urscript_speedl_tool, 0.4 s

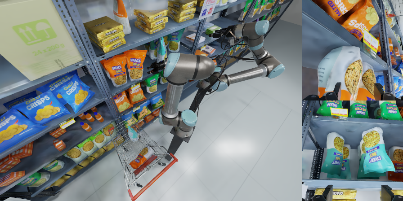R 470 451 970, -59 42 68, -75 1 -66, 79. L -28 738 882, -91 40 -5, 7 1 -100, 56. Camera 844, 0 81 59, 100 0 0

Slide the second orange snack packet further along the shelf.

speedl(in_tool([0.000, 0.000, 0.000, 0.00, 0.00, 0.00]), a=5) # right
rq_move(21) # right
speedl(in_tool([0.040, 0.039, 0.057, 0.39, 0.31, 0.10]), a=5) # left
rq_move(93) # left
